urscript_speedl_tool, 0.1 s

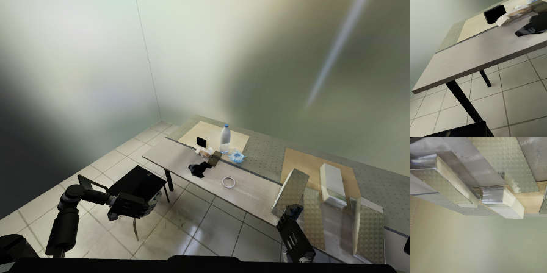R 483 764 224, 96 27 -2, -13 40 -91, 114, tips -113 -41 144, -160 -171 130, -136 -194 129, -108 -213 122. L -395 786 438, -26 34 91, 96 2 27, 114, tips -111 42 144, -161 174 130, -136 197 129, -109 216 121. Base. Camera 904, 1 61 79, 100 -1 0

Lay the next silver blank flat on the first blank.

speedl(in_tool([-0.096, -0.092, -0.191, -0.30, 0.03, -0.01]), a=5) # right
rq_move(0) # right
set_thumb([0.000, 0.000, 0.000]) # right
set_index([0.000, 0.000, 0.000]) # right
set_middle([0.000, 0.000, 0.000]) # right
set_ring([0.000, 0.000, 0.000]) # right
speedl(in_tool([0.000, 0.000, 0.000, 0.00, 0.00, 0.00]), a=5) # left
rq_move(0) # left
set_thumb([0.000, 0.000, 0.000]) # left
set_index([0.000, 0.000, 0.000]) # left
set_middle([0.000, 0.000, 0.000]) # left
set_ring([0.000, 0.000, 0.000]) # left
set_base([0.000, 0.000, 0.00])
